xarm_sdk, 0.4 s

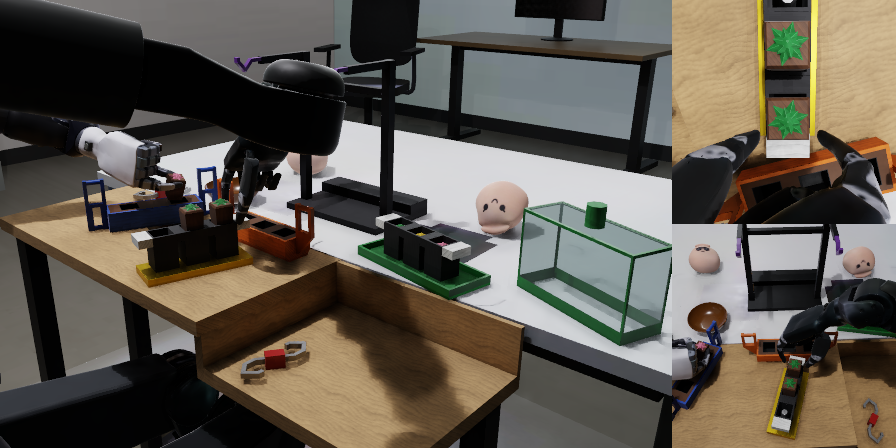R 438 -7 76, -24 5 -97, 26 96 -2, 45, tips -3 90 170, -5 152 186, -15 93 120, -33 96 122, -55 97 119. L 483 214 72, 89 -32 -33, -39 -91 -17, 26, tips -1 110 159, 0 159 167, 8 104 106, 27 105 107, 46 109 110. Camera -155 -801 418, 67 66 -34, 70 -72 -1
right.set_servo_cartesian([438.4, -6.7, 75.9, -179.1, -14.0, 164.5])
right.set_gripper_position(437)
right.move_thumb(-3.4, 90.1, 169.8)
right.move_index(-5.0, 151.9, 186.0)
right.move_middle(-15.5, 92.8, 119.7)
right.move_ring(-33.3, 95.6, 122.1)
right.move_little(-54.7, 96.5, 119.4)
left.set_servo_cartesian([483.1, 214.1, 72.2, -153.2, -68.0, -48.4])
left.set_gripper_position(242)
left.move_thumb(-0.6, 110.1, 158.5)
left.move_index(-0.2, 159.5, 167.5)
left.move_middle(8.4, 103.8, 106.2)
left.move_ring(27.1, 104.9, 106.9)
left.move_little(45.7, 109.4, 109.6)

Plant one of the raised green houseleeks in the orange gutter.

right.set_gripper_position(487)
right.move_thumb(-3.4, 90.9, 169.5)
right.move_index(-4.9, 151.3, 186.0)
left.set_servo_cartesian([488.0, 204.0, 66.5, -153.0, -67.5, -49.2])
left.set_gripper_position(146)
left.move_thumb(-0.7, 109.2, 158.8)
left.move_index(-0.2, 159.7, 167.5)
